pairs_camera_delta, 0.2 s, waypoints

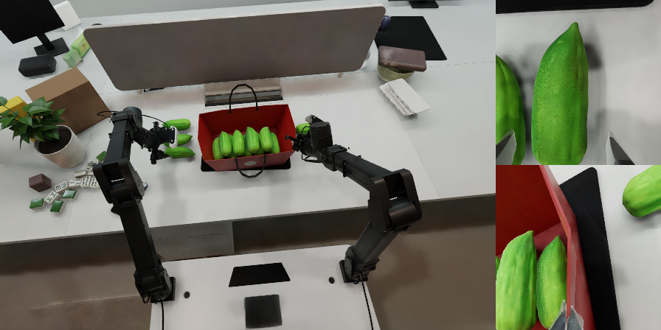R 179 -88 984, -33 -26 91, 86 32 40, 3. L -313 -62 1029, 43 28 86, 6 94 -34, 60. Camera 918, -2 -50 -86

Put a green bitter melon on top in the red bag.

R: position x=+0 y=+0 z=+0 rotation rx=-0.2 ry=-0.4 rz=+0.3 grip=-3 | L: position x=+8 y=-4 z=-5 rotation rx=+0.9 ry=+2.1 rz=-0.2 grip=+1
